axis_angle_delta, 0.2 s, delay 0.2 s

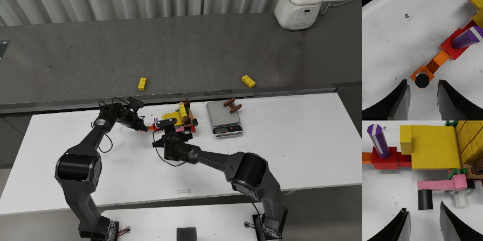R 347 41 96, 61 3 -79, 18 -98 9, 30. L 415 188 98, 31 -23 -92, -58 -82 0, 28. Camera -98 10 933, 53 -1 -85, -5 -100 -2

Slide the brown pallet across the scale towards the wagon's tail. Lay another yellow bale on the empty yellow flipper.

right position: 1.3 -4.4 5.5; rotation: -0.48 0.85 -0.21 2.7; gripper: 3.1
left position: 4.3 0.4 3.6; rotation: -0.05 -0.53 0.85 10.5; gripper: 2.8
